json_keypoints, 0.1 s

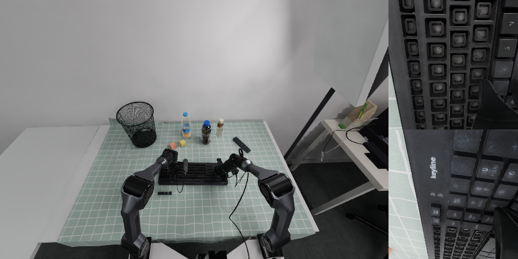R 343 -87 38, 12 41 -90, -98 -7 -17, 0. L 339 162 37, -2 2 -100, -100 4 2, 25. Camera -85 46 918, 67 -1 -74, -3 -100 0
{"right": {"points": [328.3, -136.5, 146.7, 352.9, -86.2, 40.1, 333.2, -87.5, 36.8]}, "left": {"points": [341.7, 159.9, 156.9, 316.6, 162.8, 37.5, 361.3, 161.1, 36.4]}}

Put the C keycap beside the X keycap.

{"right": {"points": [320.2, -144.4, 126.4, 338.5, -98.6, 16.6, 318.7, -100.2, 14.4]}, "left": {"points": [341.6, 160.9, 156.9, 329.0, 162.3, 37.2, 348.9, 161.7, 36.7]}}
